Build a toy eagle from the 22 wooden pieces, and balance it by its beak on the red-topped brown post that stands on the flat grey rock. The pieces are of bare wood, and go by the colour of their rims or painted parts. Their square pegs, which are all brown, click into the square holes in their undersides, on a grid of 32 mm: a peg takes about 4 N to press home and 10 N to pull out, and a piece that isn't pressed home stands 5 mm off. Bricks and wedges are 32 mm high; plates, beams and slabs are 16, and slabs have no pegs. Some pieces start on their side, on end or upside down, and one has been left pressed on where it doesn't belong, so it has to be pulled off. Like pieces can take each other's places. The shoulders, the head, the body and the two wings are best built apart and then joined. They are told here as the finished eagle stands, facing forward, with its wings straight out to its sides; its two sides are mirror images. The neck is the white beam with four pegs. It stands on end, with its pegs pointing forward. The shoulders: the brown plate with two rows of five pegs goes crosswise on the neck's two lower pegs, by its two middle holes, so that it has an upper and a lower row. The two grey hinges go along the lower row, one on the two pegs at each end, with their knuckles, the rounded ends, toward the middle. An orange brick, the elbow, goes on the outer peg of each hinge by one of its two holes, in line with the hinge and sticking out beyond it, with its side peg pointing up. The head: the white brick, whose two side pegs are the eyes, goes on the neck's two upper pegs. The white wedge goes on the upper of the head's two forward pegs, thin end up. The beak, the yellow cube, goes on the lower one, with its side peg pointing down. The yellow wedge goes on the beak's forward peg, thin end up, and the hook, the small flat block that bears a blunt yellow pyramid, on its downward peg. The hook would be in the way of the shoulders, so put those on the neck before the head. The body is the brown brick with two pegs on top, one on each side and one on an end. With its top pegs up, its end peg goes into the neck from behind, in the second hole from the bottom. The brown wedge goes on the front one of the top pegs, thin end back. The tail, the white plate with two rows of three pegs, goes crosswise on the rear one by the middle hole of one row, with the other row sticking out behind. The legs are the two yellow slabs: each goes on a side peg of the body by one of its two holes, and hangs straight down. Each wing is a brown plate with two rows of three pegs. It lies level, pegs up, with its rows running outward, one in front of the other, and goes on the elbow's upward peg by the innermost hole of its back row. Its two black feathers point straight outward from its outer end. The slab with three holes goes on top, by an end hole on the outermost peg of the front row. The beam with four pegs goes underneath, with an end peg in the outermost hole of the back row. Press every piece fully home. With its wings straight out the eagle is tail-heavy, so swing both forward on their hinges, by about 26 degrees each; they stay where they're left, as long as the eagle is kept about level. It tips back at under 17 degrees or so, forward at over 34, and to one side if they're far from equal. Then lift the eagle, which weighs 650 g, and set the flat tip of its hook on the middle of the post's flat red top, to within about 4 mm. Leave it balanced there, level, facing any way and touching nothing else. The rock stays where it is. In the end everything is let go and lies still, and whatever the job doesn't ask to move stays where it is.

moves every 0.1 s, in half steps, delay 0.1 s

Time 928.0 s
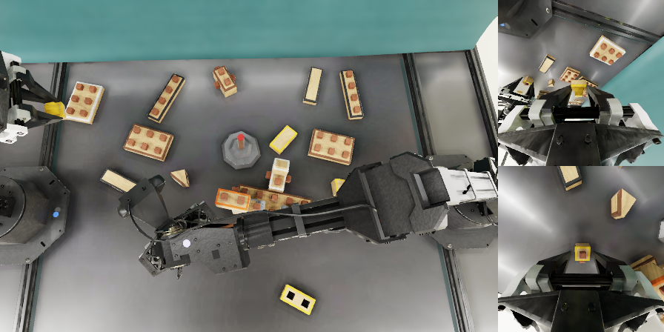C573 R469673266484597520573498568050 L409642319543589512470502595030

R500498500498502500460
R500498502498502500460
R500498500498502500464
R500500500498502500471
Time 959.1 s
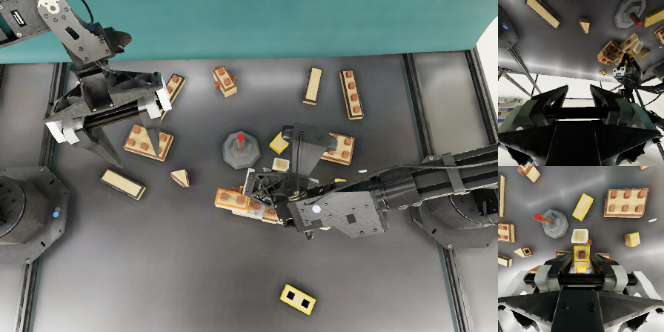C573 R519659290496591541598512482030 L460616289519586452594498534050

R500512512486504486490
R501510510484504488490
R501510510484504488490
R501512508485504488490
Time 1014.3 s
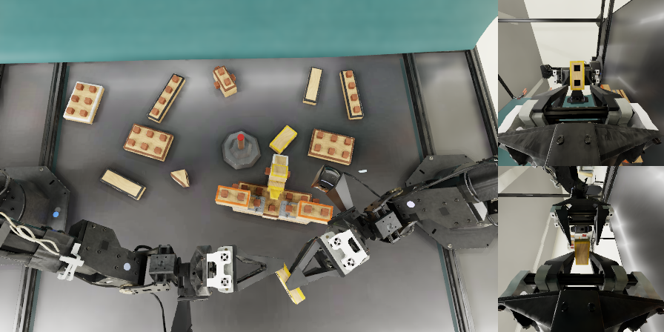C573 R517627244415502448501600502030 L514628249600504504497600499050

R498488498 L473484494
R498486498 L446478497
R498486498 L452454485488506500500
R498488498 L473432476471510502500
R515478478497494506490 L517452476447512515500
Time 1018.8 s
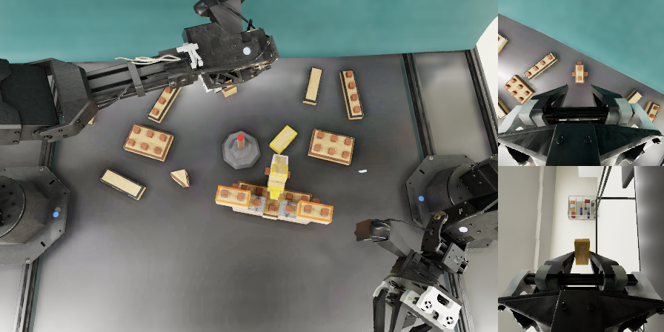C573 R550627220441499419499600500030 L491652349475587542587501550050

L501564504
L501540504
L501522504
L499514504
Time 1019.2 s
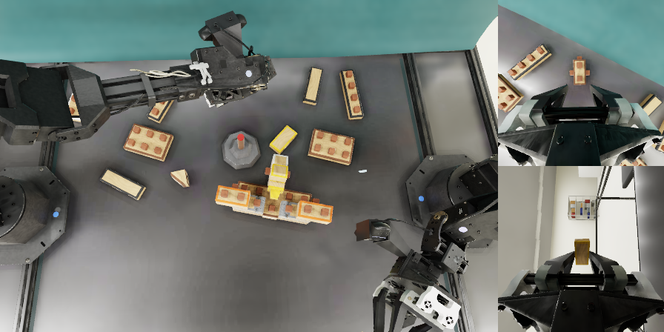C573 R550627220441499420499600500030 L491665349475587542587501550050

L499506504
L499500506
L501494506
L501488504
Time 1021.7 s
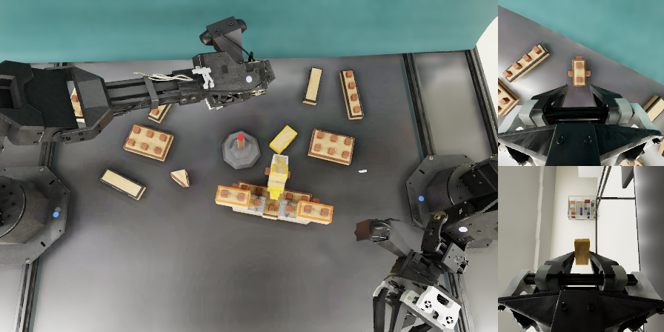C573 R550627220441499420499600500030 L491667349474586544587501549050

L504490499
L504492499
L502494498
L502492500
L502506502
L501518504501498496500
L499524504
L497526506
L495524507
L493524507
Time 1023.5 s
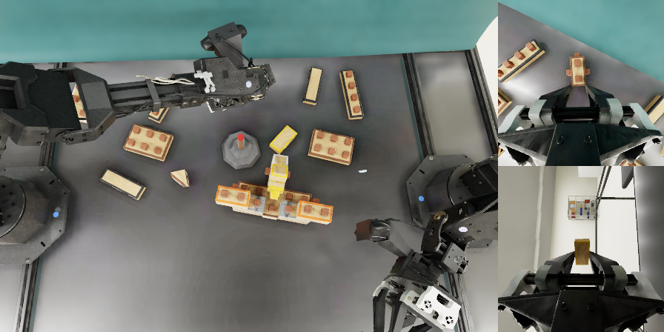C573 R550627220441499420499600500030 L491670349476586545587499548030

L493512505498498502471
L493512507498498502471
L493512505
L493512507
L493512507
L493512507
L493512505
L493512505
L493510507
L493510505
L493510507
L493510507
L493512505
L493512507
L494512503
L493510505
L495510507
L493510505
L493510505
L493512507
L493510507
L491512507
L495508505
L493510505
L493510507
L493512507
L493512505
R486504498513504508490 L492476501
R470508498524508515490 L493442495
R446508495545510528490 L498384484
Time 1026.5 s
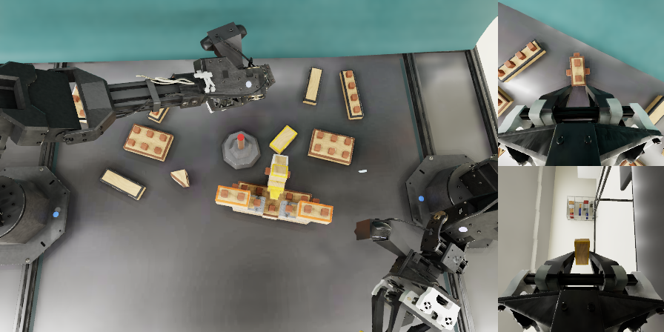C573 R549628221440502420496600505030 L490670349475586544587501549028

R428506492558512536490 L505332478503498496475
R422506495568512537490 L510312469505502491495
R419504499572510536490 L512314455506506489500
R500500500500500500490 L500500500500500500500
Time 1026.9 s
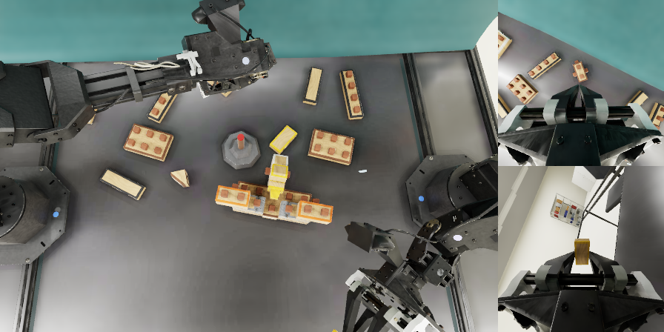C573 R538631220433516428476588542030 L490647346473586544587502550000

R500500500500500500490 L500500500500500500500
R498500500505500505490 L495504505
R490500501511500506490 L496484501
R492492497 L501484504
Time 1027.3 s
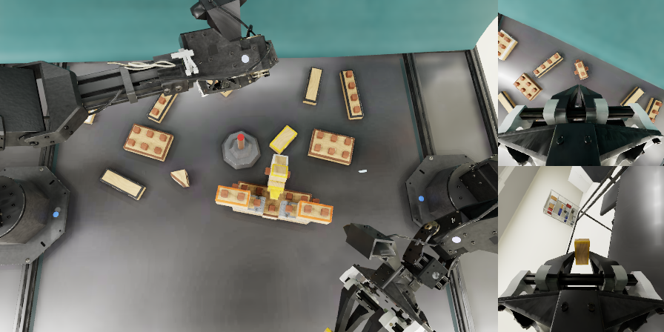C573 R537632221432519429475585547030 L490645344473586544587502549000

R495490495 L501482504
R492490497 L502484502
R490488499 L503484505
R492490499 L498494514493488489500
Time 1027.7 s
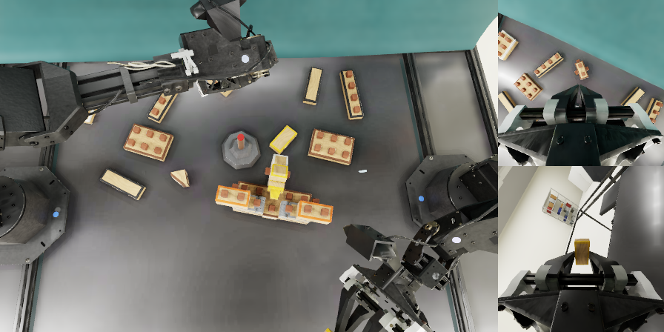C573 R537632220433520429474584547030 L490645344473586544587503549000

R490490497 L497502522488476482500
R492488497 L491508539477456473540
R490488499 L485522552470442470540
R492490499 L498538546475454476539
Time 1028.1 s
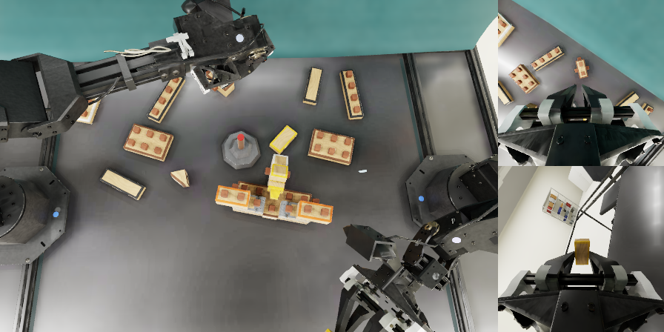C573 R537632220433520428474584547030 L488647348477593528575499567031

R492490499 L514548534484470484519
R492490499 L523550511493488491507
R492490499 L525544497497496494500
R492490497 L517536496
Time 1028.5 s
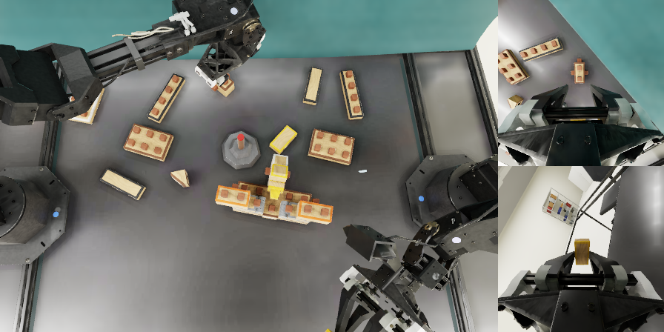C573 R537632220433520428474584547030 L489654352479596519565500576050

R492490499 L515530494
R494492497 L511524491
R492490499 L507522493
R492490499 L505514491
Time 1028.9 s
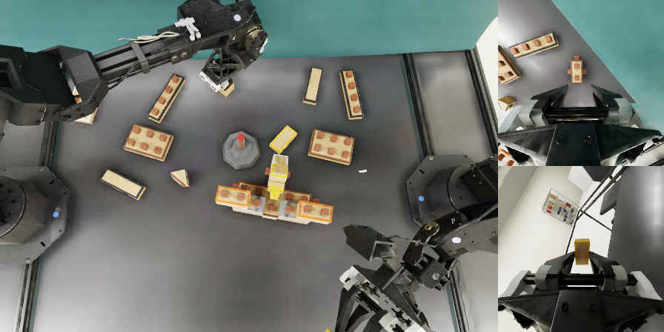C573 R537632220433520428474584547030 L490658352480596519565498576050

R494490497 L503510492
R492490499 L503508490
R492490499 L503506492
R492490499 L503508494
R492490499 L503506492
R492490497 L505504491
R494490497 L505504493
R492490499 L505506491
R492490499 L505504493
R492490499 L505506493
R492490499 L505506491
R492492499 L505504493
R492492499 L505506495
R492490499 L503506492
R492488499 L505504493
R490488499 L505504493
R492490497 L505504493
R492490499 L505506491
R492488499 L505506495
R492492499 L505506495
R492490499 L503506492
R492488499 L503506492
R492490497 L505506493
R492492499 L505504493
R492490497 L508508487498502502500
R492492499 L513508476
R492490499 L513516476498502502500
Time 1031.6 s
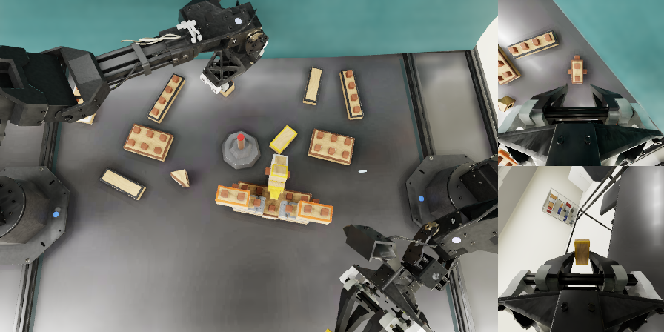C573 R537632220433520428474584547030 L491660351479596518565500576050

R492490499 L513520478498502502500
R492490499 L504538486
R494492497 L497554495
R492490501 L494558501
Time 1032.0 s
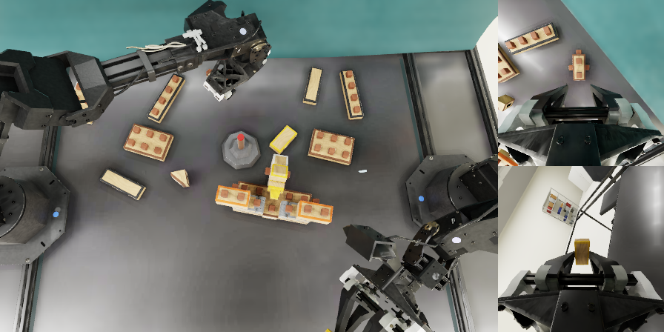C573 R537632220433520428474584547030 L492664349479596518566500575050

R494490499 L491556505
R492488499 L493544505
R492490499 L491538507
R492490497 L489526509
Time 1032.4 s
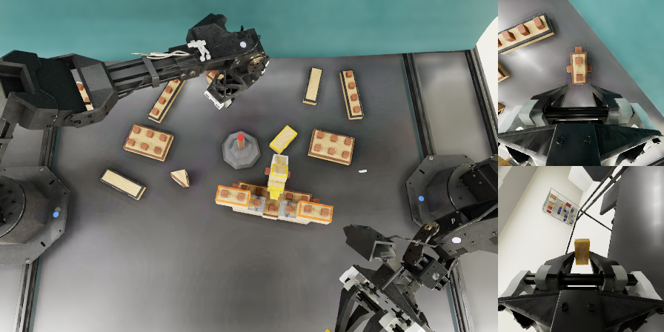C573 R537632220433520428474584547030 L491671349480596518567500574050

R492490499 L491520507
R492490499 L493514505
R494492497 L493510505
R490490499 L495508503
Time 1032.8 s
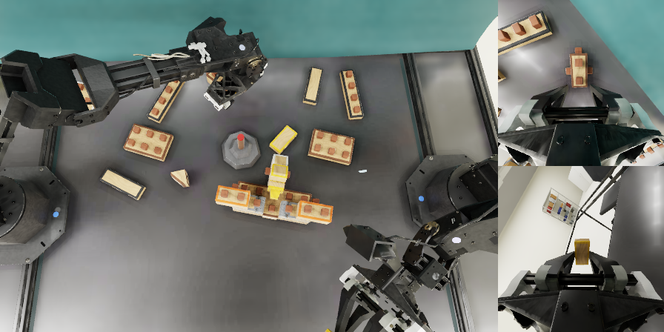C573 R537632220433520428474584547030 L491673349480596518567500574050

R492488497 L495508503
R492490499 L495508503
R492490497 L494508503
R492490499 L495508503
R492490499 L495506503
R492490497 L495504503
R492492499 L494508503
R492490499 L495506503
R492492499 L493506505
R490490501 L495508503
R492490497 L495506503
R494492499 L495504505
R494494499 L495506503
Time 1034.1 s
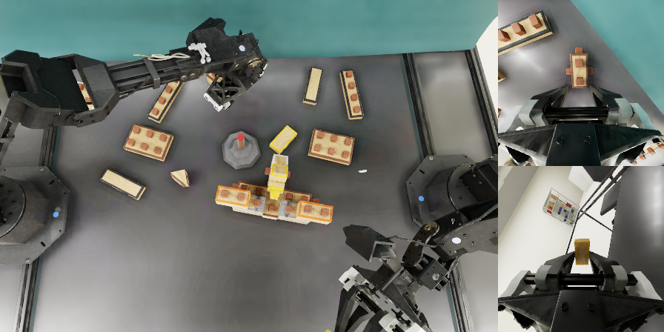C573 R537632220433519428474584547030 L491674349479596518567501574050

R496494499 L497504506
R494492499 L497504506
R494494499 L495506503
R494494499 L495504505
R494494501 L495508503
R496494499 L497504504
R494494499 L495506503
R496496499 L495504503
R494490499 L495504503
R494494499 L490506511
R496496499 L486508514
R494492499 L486506516
R496496499 L491502509
R494494501 L493502505498500500460
R494494499 L497502504498500500460
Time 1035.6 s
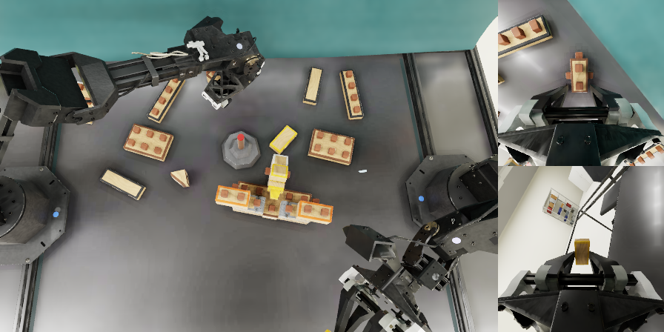C573 R537632220433519428474584547030 L489674351479596518566501575043

R496494499 L495502503498500502464
R496494499 L495500503500500500470
R496496499 L499502504500500500470
R496496499 L497500506500500500470
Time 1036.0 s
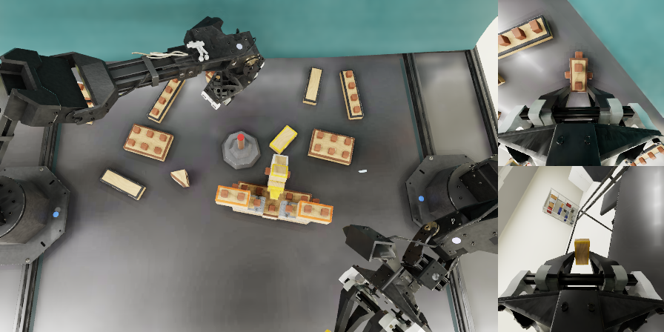C573 R537632220433519428474584547030 L489675351479596517566501575031

R494494501
R494494499 L497500506
R496494499 L497500504
R496494499 L497500504
R494492499
R496496499
R496494499 L497500506
R494494501 L497500506
R494494499
R496494499
R494494499
R494494499
R496494499
R496496499
R496494499
R494494501
R494494499
R496494499
R494494501
R496494501
R496494499
R494492499
R494492501
R494494499
R494494499
R492512511511508495490
R489534523522512487490
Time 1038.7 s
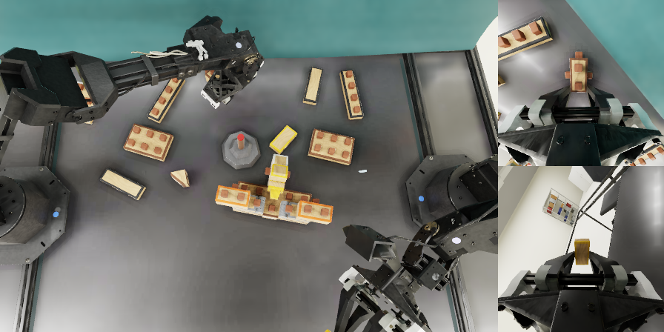C573 R537632221432520429475584548030 L489675351479596517566501575031

R498564542542516473490
R505580553553520465490
R527590566561518456490
R547588569559514450490
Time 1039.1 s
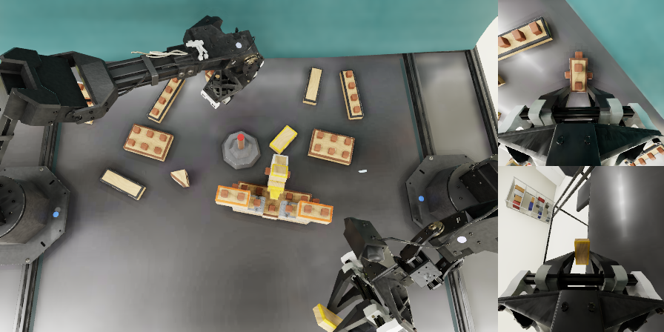C573 R538647231433554449499567574030 L489675351479596517566501575031

R569576572558508445490
R585566574556504443490
R605548571549500436490
R620534567547496434490
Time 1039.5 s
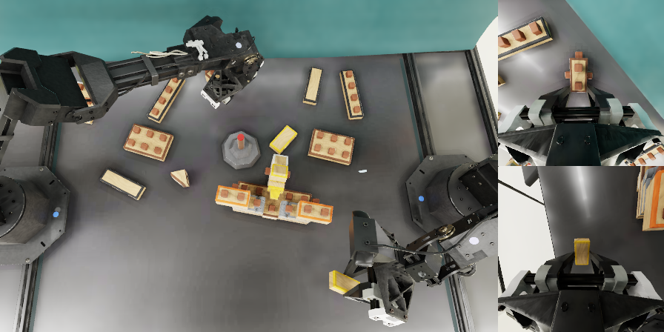C573 R550660243454585474518538591030 L489675351479596517566501575031

R627518562543492433490
R628504556537490436490
R587514540524492455490
R549530527514494474490
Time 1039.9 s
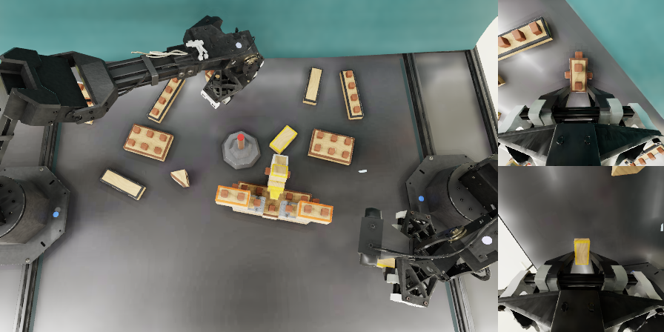C573 R573664255493600497521504598030 L489675351479596517566501575031

R520540519508498487490
R507544519505500493490
R502538516
R502532516
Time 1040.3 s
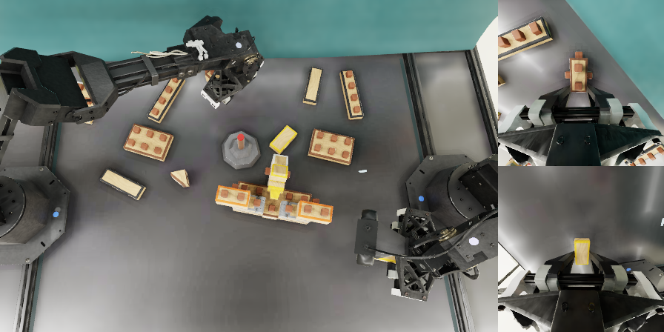C573 R574670257498600499519501598030 L489675351479596517566501575031

R504524513
R505520511
R507512509
R507508509
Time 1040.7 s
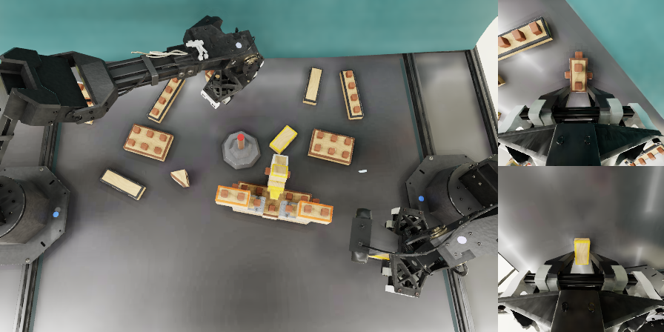C573 R573672257497600499520501598030 L489675351479596517566501575031

R507506511
R509506509
R507506507
R507506507
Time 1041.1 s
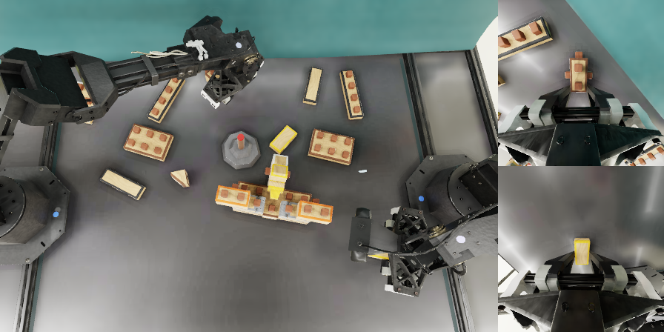C573 R574673258498600500520501598030 L489675351479596517566501575031

R507506507
R507504507
R507504507
R505504507
R505504507
R503504505
R507504505
R507504507
R507504507
R507504505
R505504507
R505504505
R505502507
R505504505
R505504505
R503502505
R505504505
R505502505
R505502505
R503508505
R505514505
R505516507
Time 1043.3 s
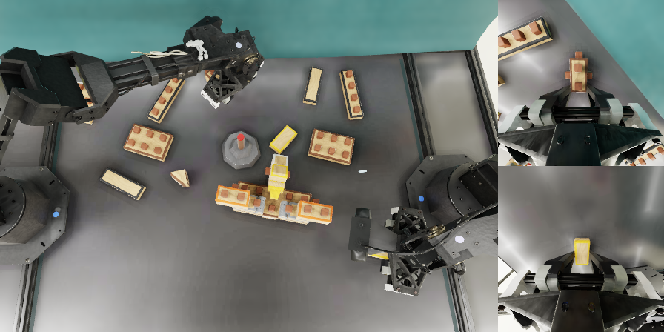C573 R574673258498600500520501598030 L489675351479596517566501575031

R505514505
R507510505501502496521
R505508505500502498521
R503506505502500498517
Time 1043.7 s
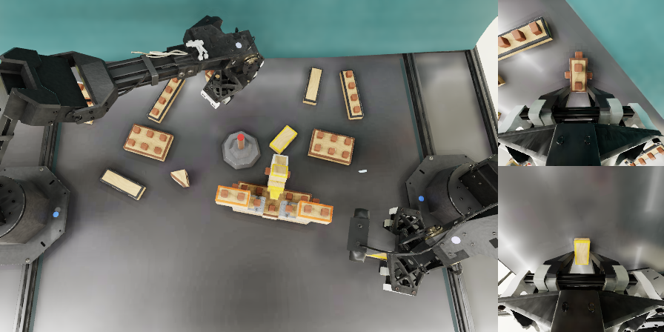C573 R574675258498600500520501598048 L489675351479596517566501575031

R505504505
R505504505
R505504505
R505504505
R505478505
R507454505
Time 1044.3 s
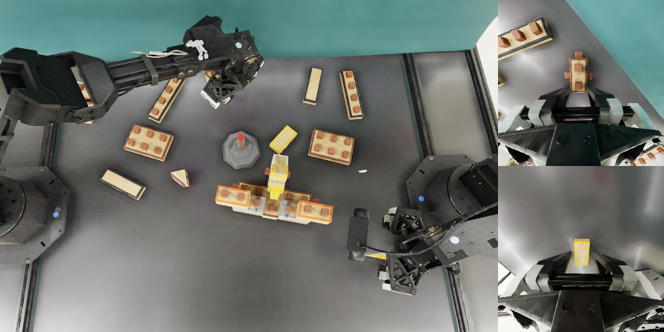C573 R574675258498600500519500598050 L489675351479596517566501575031

R502438502501470496500
R496436497499442496500
R494454497499428494500
R494472497497426494500
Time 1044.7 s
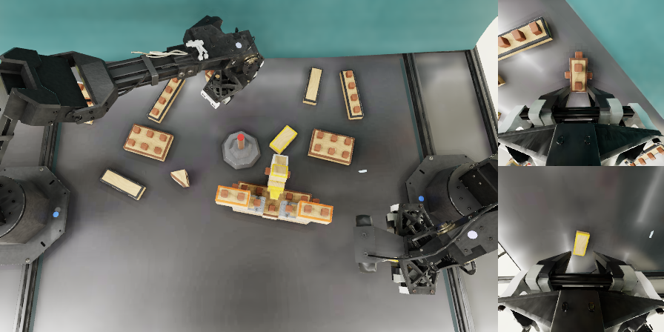C573 R575666259501600500494500600050 L489675351479596517566501575031

R495482495497424494500
R494486497495424493500
R493486495495424493500
R493488495495426491500
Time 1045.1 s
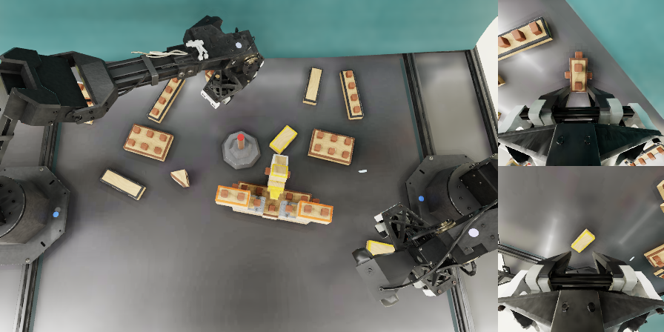C573 R574663259505600499441504580050 L489675351479596517566501575031

R495488493493424491500
R493488493491424493500
R495486493491424493500
R495488493489424492500
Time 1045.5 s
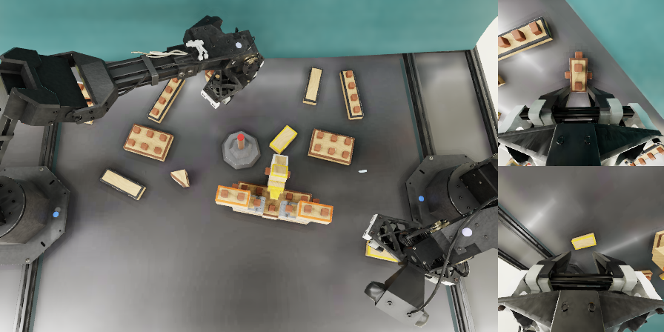C573 R573661258510599499409510540050 L489675351479596517566501575031

R495488493489424492500
R495486493489426492500
R495486491487426494500
R495486491485426494500
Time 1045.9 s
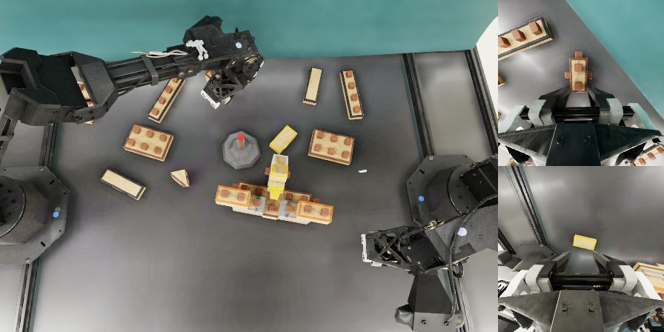C573 R573660257515599498402515489050 L489675351479596517566501575031

R497486492485426492500
R497488492485426492500
R497486492483426494500
R497486490481424493500
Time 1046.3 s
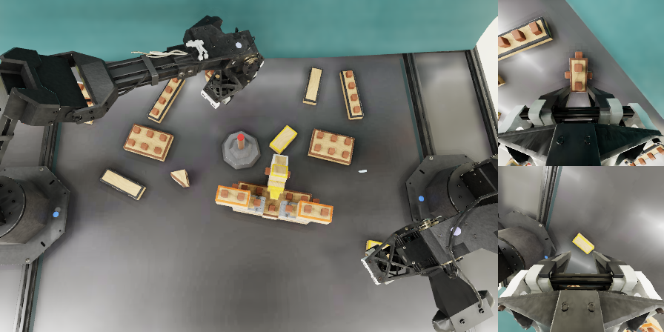C573 R572658256519598497417515447050 L489675351479596517566501575031

R497486492481426493500
R499486492481426493500
R499486492481430493500
R501488492481432493500
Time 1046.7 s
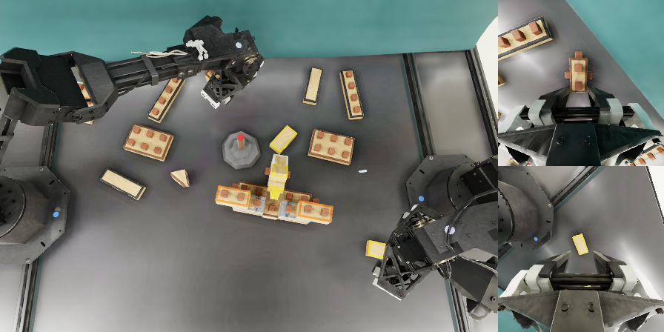C573 R572657255524597496453508412050 L489675351479596517566501575031

R498508498484452496500
R498530502491472495500
R497540506494488497500
R503544510
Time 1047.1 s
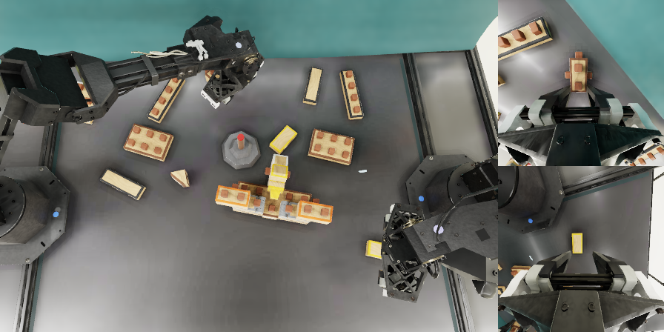C573 R571659255526597495481500402050 L489675351479596517566501575031

R505538511
R507532511
R507522507
R509518507501502494500
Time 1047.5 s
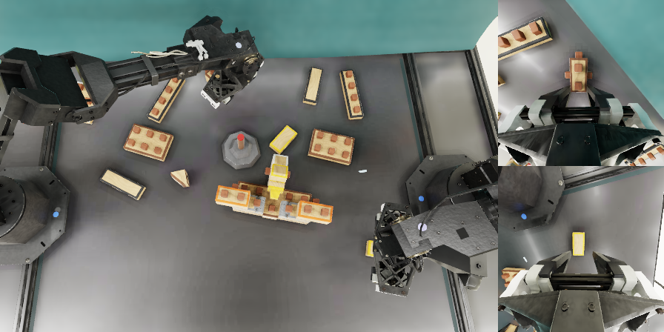C573 R570665256525597494483499402050 L489675351479596517566501575031

R507510505
R510506503
R510504503
R510502503
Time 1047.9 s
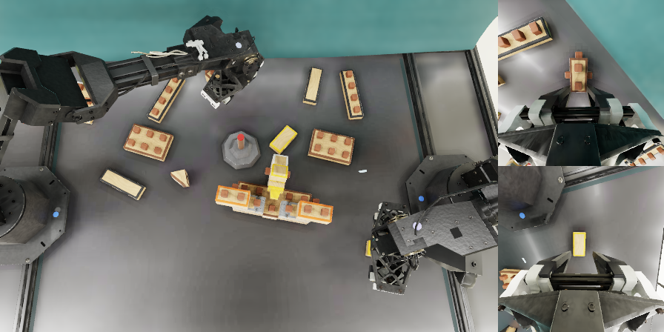C573 R570666257526596494482499402050 L489675351479596517566501575031

R510502501
R508502501
R510504501
R510502501
R510502501
R510502503
R510502501
R508500501
R510500503
R510502501
R510502503
R510502503
R510502503
R510502503
R508500501
R506500501 L501504496
R506502501
R504500501
R506500501
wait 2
R507514505502504498500
R513530510502506498500
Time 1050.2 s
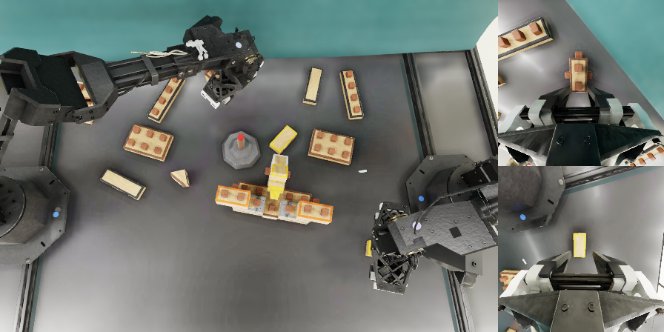C573 R571667257527596494482499402050 L489675351479596517566501575031

R513534508
R509530505
R508524503
R508520501
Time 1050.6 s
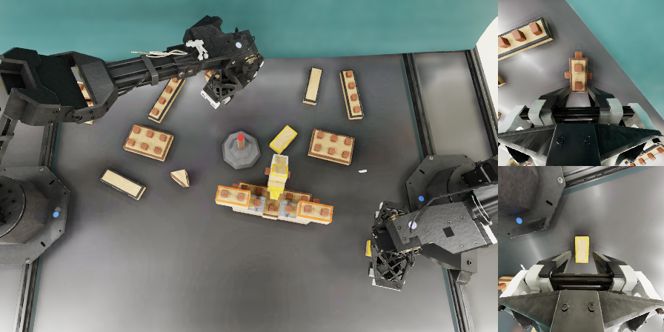C573 R572672258527596495480500402050 L489675351479596517566501575031

R506512501
R506508499
R506506501
R504504499
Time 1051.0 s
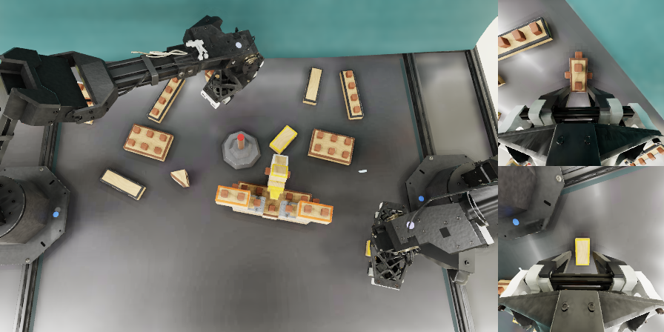C573 R573674258527596494479500402050 L489675351479596517566501575031

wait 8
R498502498
R496502497
R498500498500500500460
R498500498500500500460
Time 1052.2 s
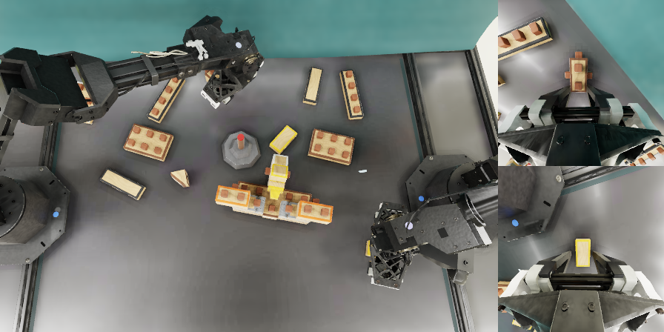C573 R573674258527596495479501402043 L489675351479596517566501575031

R496498497500500500465
R498500500500500500471
R496500497500498500471
R498500498500500500471
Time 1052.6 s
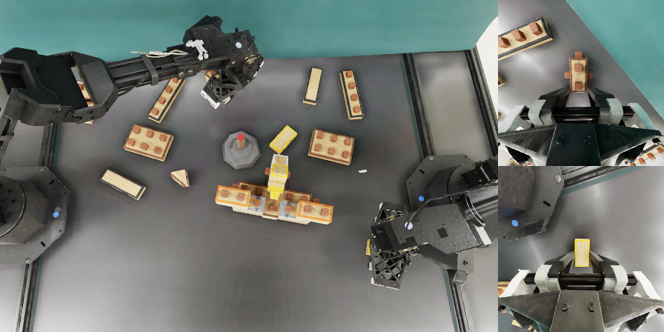C573 R573674258528596495479501402030 L489675351479596517566501575031

hold
hold
hold
R496498499
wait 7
R496498499
hold
hold
R498474500 L512470500501504492490
R496448499 L525444497504508486490
R480406501500520502490 L562426488511522463490
R465380505499536504490 L595412483518534442490
R446390513501558506490 L612414463522542430490
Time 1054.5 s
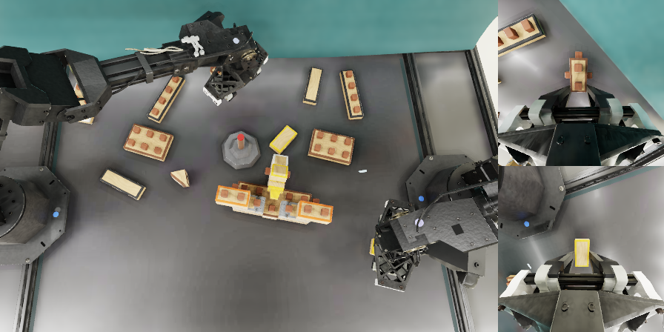C573 R572664258528596494474501403030 L494670351492597521571491570031

R433412517501572506490 L611420453522540428490
R426434524499578506490 L603416443524538429490
R424446528497580506490 L591412442526534427490
R421450534497580506490 L573400437528530427490
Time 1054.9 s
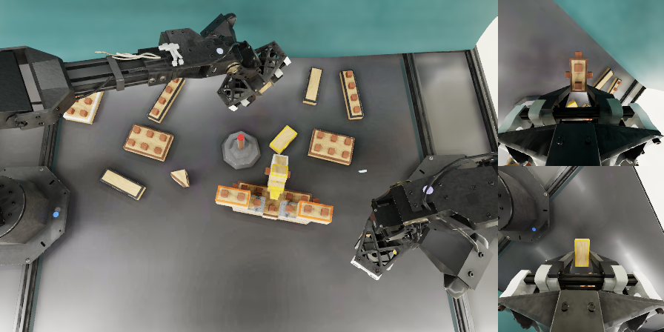C573 R559648262519597483431501428030 L515658344542585530572448546031

R426452540497580504490 L562390434530528427490
R427450547495580503490 L544374429530526425490
R428450551495580503490 L528366429530522425490
R430446557494580503490 L502360430530518425490
